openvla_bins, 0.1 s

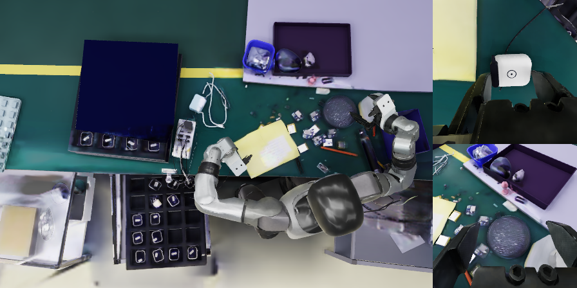R 467 -125 1275, -53 -49 69, 77 -63 13, 81. L 31 36 1390, 0 17 99, -80 59 -10, 46. Camera 1400, 0 -16 -99

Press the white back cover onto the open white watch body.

128 128 128 128 128 128 255 127 127 127 128 127 127 110
